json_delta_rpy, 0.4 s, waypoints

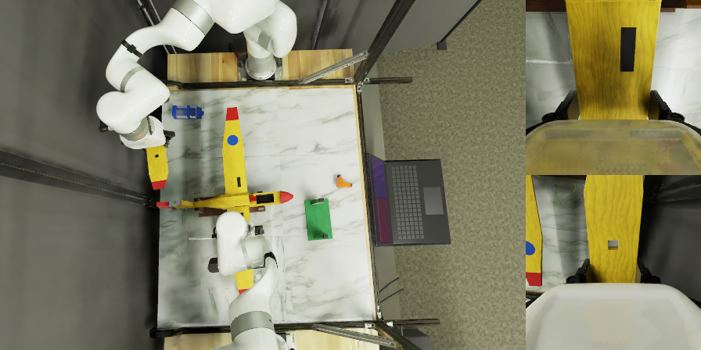R 328 -144 293, 0 1 -100, 99 13 0, 56. L 90 137 130, -1 9 -100, -100 -6 1, 76. Camera 16 134 1284, -1 -17 -98, -100 3 0

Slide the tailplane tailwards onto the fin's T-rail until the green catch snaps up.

{"right": {"position": {"x": -13.7, "y": 35.1, "z": -15.1}, "rotation": {"roll": 0.6, "pitch": -0.1, "yaw": -1.1}, "grip": 0.17}, "left": {"position": {"x": -0.1, "y": 0.1, "z": -0.1}, "grip": 0.39}}
